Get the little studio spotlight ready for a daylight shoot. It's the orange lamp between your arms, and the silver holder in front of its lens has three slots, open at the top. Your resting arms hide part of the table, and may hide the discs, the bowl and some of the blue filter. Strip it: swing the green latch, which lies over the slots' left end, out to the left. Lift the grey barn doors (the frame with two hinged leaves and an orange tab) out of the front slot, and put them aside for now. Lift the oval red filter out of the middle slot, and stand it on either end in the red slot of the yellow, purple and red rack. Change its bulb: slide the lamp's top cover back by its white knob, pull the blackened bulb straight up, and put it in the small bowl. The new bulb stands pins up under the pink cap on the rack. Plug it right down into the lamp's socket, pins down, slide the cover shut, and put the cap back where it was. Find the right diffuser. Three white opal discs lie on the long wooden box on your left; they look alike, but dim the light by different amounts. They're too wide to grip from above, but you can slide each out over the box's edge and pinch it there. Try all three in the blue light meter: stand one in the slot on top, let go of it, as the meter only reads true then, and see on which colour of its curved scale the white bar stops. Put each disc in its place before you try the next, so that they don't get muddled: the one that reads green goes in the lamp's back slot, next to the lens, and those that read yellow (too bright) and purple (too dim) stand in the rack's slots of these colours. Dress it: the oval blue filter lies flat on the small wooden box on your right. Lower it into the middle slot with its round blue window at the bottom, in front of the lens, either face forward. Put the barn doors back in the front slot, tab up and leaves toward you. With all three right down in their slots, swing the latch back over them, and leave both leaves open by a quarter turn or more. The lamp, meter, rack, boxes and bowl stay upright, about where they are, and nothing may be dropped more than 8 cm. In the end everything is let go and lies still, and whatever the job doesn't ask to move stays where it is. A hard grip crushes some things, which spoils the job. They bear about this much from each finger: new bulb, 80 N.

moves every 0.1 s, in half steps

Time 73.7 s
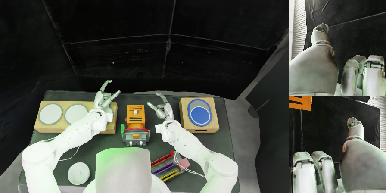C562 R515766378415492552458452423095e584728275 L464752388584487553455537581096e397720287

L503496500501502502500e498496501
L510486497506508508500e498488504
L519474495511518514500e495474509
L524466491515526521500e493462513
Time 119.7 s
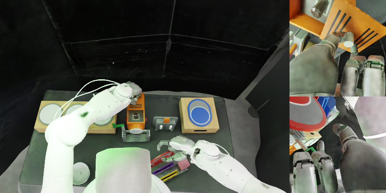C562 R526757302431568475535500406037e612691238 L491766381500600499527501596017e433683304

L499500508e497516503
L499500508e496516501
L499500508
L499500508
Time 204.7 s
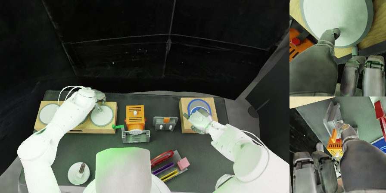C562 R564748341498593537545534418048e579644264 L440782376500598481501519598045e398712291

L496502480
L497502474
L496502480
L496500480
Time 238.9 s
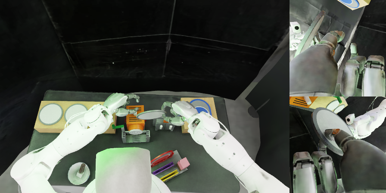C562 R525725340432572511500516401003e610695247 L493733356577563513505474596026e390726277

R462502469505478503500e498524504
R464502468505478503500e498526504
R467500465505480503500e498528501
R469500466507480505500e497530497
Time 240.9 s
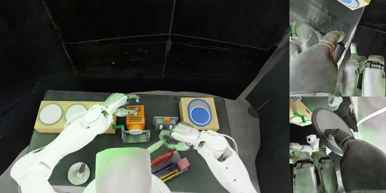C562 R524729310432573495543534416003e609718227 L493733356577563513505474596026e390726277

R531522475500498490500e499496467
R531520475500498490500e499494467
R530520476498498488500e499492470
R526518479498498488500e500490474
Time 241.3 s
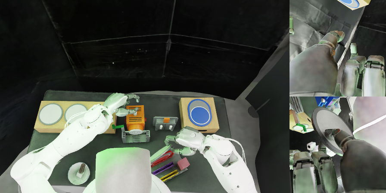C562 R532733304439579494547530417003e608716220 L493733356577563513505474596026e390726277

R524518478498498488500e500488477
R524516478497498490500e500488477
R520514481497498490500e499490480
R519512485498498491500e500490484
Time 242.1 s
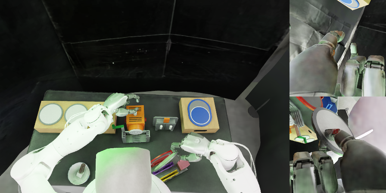C562 R539737298448585491551522417003e608712213 L493733356577563513505474596026e390726277

Re500500500
hold
hold
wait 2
R508542507497510497500e496506488
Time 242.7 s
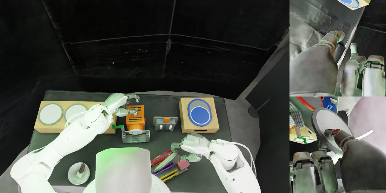C562 R539739298450586491551522417003e608713212 L493733356577563513505474596026e390726277

R523636510495530494500e486514467
R530700489492538491500e478518451
R518664468491528492500e482512458
R505570478495512497500e492504481
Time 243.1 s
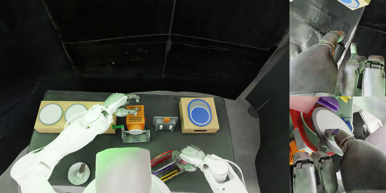C562 R544771296453588497534515407003e605715206 L493733356577563513505474596026e390726277

R501512494
hold
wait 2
R500506500503502500500
R500512500
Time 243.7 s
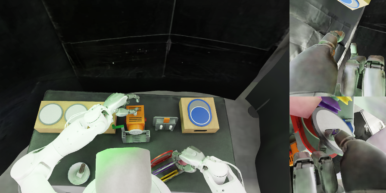C562 R544772295454589499533516407003e605715205 L493733356577563513505474596026e390726277

R499514498501502502500
R499512498501504502500
R499510498e508482507
R500506500e512478511
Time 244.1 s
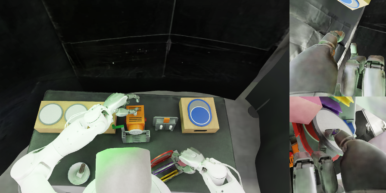C562 R544774295453588500531517406003e605714205 L493733356577563513505474596026e390726277

R500506500
R500508500
R500508500
R500506500
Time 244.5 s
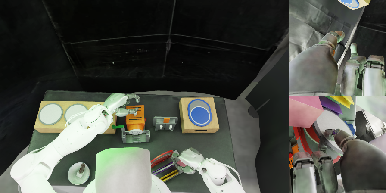C562 R544776295453588500531516406003e606713207 L493733356577563513505474596026e390726277

R500506500e509484514
R500508500e511480517
R500508500
R498506501
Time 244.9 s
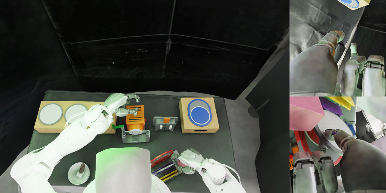C562 R544778295453588500531516406003e607711209 L493733356577563513505474596026e390726277

R498506501
R500508500
R500508500
R500506500
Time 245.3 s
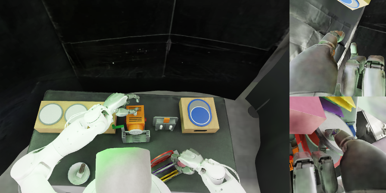C562 R543779295453588500531517406003e608710210 L493733356577563513505474596026e390726277

R501504502e507486512
Re506486511
hold
hold
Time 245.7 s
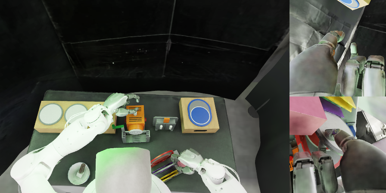C562 R543779295453588500531517406003e609709211 L493733356577563513505474596026e390726277

hold
R500502500501500502515
R500502500501500502515
R500500500500500500509
hold
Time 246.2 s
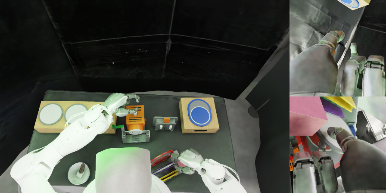C562 R544779295453588500531517406013e609709211 L493733356577563513506474596026e390726277

hold
hold
hold
R508492504500500500519
R516484507500500500519
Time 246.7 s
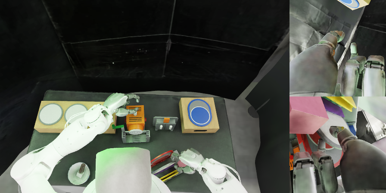C562 R545778296452588500531517406026e608709211 L493733356577563513506474596026e390726277

R519482508500500500510
R521482506
R512490506
R504498502e504490505
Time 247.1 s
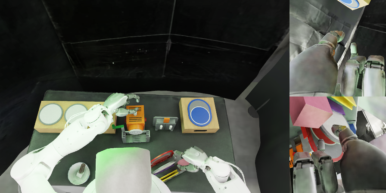C562 R548776297452588500531517406030e608709209 L493733356577563513506474596026e390726277

Re504490505
hold
hold
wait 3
L495508507500500503500e500498500
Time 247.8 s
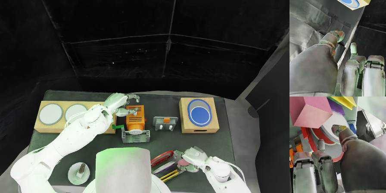C562 R548776297452588500531517406030e608708210 L493733356576563513506474596026e390725277

L479528522498498510500e500494503
L454554542494496518500e498490507
L430576560490494526500e498484510
L405590567485490533500e497480513
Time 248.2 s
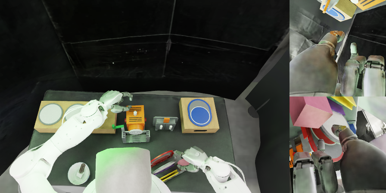C562 R548776297452588500531517406031e608708210 L481747366565575511505481598026e390723279

L379598570481488536500e497476513
L356598568479486538500e497474515
L337588560476484537500e496472514
L324576547474482534500e497472513
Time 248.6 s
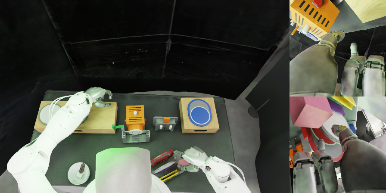C562 R548776297452588500531517406031e608708210 L449767379541591502497499600026e389718281

L322560531474480531500e496474511
L329544518475480526500e496474508
L346530507478480520500e496476508
L369516498481482515500e497480505
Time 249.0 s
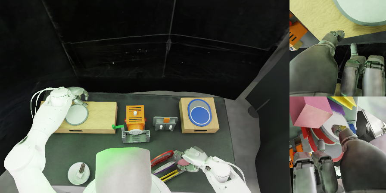C562 R548776297452588500531517406031e608708210 L418776382526596491483514598026e388713283

L403508494486486511500e498486504
L445502496491492508500e500492503
L482500500e501496502
hold
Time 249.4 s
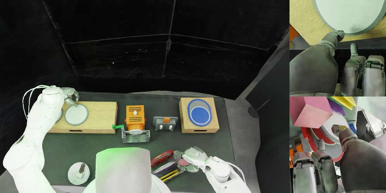C562 R548776297452588500531517406031e608708210 L404777381521597485476520595026e388711284

hold
hold
hold
L499510498502500499520
L497522497502500499520
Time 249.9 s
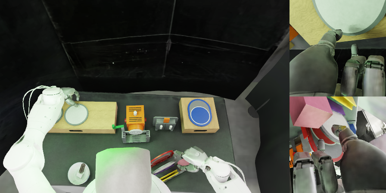C562 R548776297452588500531517406031e608708210 L404778381521597486476519595039e388712284

L493528495500500500511
L497524497
L500520500
L501510494
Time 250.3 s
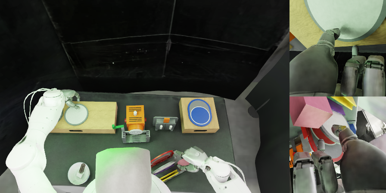C562 R548776297452588500531517406031e608708210 L404782381521597486476519595045e389713284

L500504487
L496502480
L499502473
L496500480
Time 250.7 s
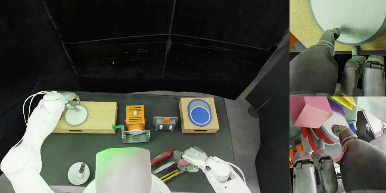C562 R548776297452588500531517406031e608708210 L404782376522597486476519595045e385713280

L494502479
L497502474
L496502480
L496500480
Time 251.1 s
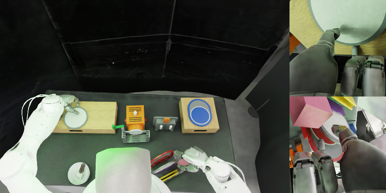C562 R548776297452588500531517406031e608708210 L404782372522597486476519595045e382713276

L497500474
L495502481
L495502481
L497502477
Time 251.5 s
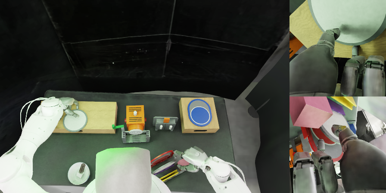C562 R548776297452588500531517406031e608708210 L404782367522597486476519595045e378712273

L496502480
L498502481
L498502481
L496502483
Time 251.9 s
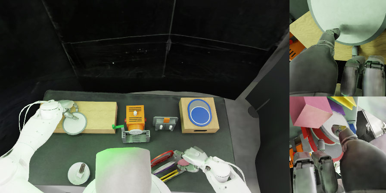C562 R548776297452588500531517406031e608708210 L404782364522597486476519595045e376711269

L499500486
L498490491498500501488
L497478497498500501488
L498470501500498500494
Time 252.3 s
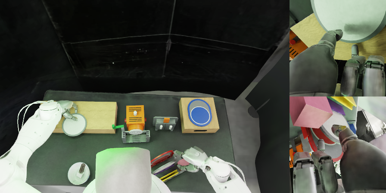C562 R548776297452588500531517406031e608708210 L404779362521597485476520595035e375710268

L498472501
L497476500
L497488500
hold
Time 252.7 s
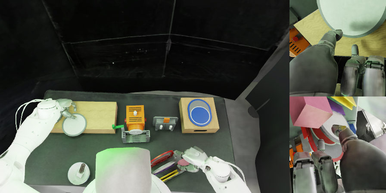C562 R548776297452588500531517406031e608708210 L404775362522597485476520595035e374708267

hold
hold
L502500499e499502498
L512502498501498492500e499506496
L526506497503494482500e498510491
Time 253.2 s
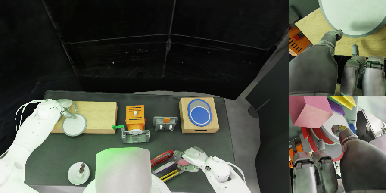C562 R548776297452588500531517406031e608708210 L406776362526596486475520595035e374709266

L536504494503490475500e497516487
L542502492503488469500e498522481
L545502492504484463500e495524475
L542498492504478458500e494526471
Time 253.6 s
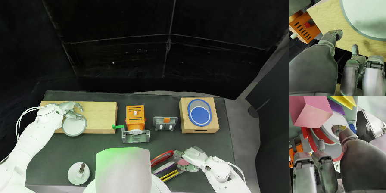C562 R548776297452588500531517406031e608708210 L415776361551586494471524593035e373713262

L535492492503472453500e495526465
L523488494502466452500e494526461
L509484495501460453500e495524455
L492484493498456453500e494522451
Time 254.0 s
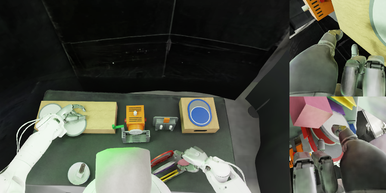C562 R548776297452588500531517406031e608708210 L419773360575566510459533585035e372718255

L475486492495454453500e494518448
L458490490493450454500e493514447
L443492487490448456500e493508444
L431498481487446459500e493502444
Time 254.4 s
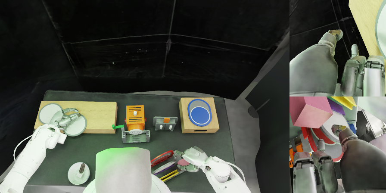C562 R548776297452588500531517406031e608708210 L411769358584538538446554565035e371721244

L424504476485446463500e491496445
L421510469482448465500e493492447
L421514463482450468500e494488448
L425518458480452472500e495486453
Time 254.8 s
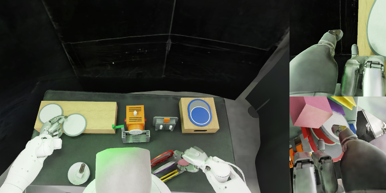C562 R548776297452588500531517406031e608708210 L393770352568522570444577531035e369719232

L429518454480456475500e494482458
L437518454481462477500e495480463
L446520456481466480500e495480468
L456518458481470482500e497482474
